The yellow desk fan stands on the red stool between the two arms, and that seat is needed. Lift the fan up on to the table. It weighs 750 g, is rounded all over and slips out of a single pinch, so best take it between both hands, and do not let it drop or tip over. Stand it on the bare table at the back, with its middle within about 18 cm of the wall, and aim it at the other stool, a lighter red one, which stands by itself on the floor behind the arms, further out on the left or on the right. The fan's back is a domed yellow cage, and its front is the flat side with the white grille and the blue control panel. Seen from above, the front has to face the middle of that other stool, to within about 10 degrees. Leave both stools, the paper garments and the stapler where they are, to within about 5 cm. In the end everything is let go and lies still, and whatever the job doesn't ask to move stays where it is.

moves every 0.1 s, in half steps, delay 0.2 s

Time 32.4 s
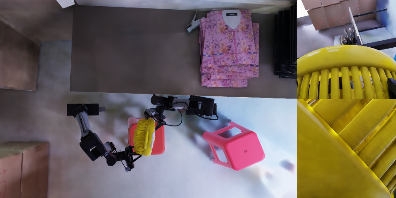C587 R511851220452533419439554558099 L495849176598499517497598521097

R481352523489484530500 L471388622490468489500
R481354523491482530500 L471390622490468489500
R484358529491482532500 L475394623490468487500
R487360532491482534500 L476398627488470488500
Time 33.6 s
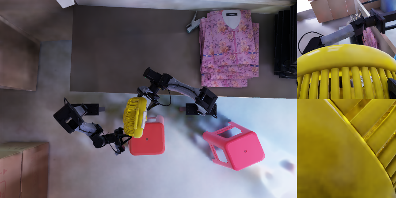C587 R499822254443531424440548564099 L484822211598498521497597524098

R521422531488494516500 L506424602480496479500
R527426530488498512500 L510424598480500479500
R538432524485502508500 L514428591482504477500
R544438523485506506500 L518430586484508476500
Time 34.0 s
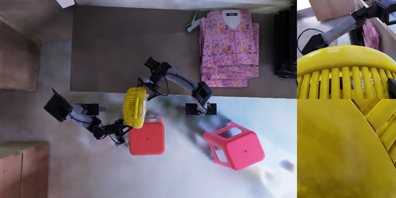C587 R500819267440531426441546567099 L485818224598499519496597523098

R550444518485510506500 L519436584486512476500
R553450518485512504500 L521440582486516476500
R557458515485514504500 L525446581488518478500
R560464511485516504500 L528452576488520478500
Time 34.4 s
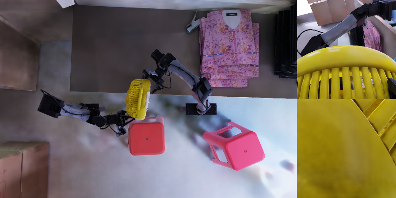C587 R506818278435531431447546571099 L488817236599500511498598522098

R562470506485516506500 L532458574490520477500
R561468504487516506500 L534458574494522475500
R557464503489516508500 L534458574496522474500
R553460504492516511500 L536454575498522472500
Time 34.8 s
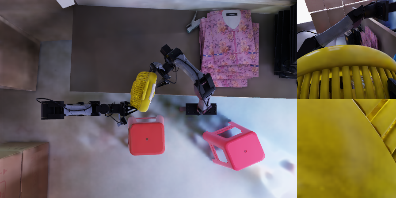C587 R516825287428532438457550575099 L493822248600502500498598518098

R547462505494514513500 L538456575500520474500
R544464507496514515500 L539460577502520473500
R538470510496512515500 L537464579502518475500
R534478513496510515500 L537470581502516477500
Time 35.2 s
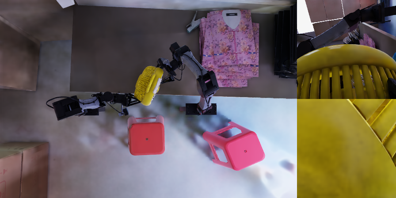C587 R525830295422533446467551579099 L497827259599501486501599517098

R530488513494508513500 L538478583503516479500
R527498516492508511500 L538484585503514481500
R525502514491506509500 L538490587505514483500
R521502515491506509500 L536490587507512483500
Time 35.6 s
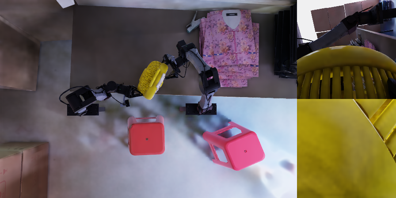C587 R532836303418533453472549583099 L501833269597499474505599515098

R512488502491502509500 L532478572507506483500
R505484495491500508500 L531476568509496480500
R502488488489498506500 L530478562509490482500
R501492484486500504500 L530480562509488482500
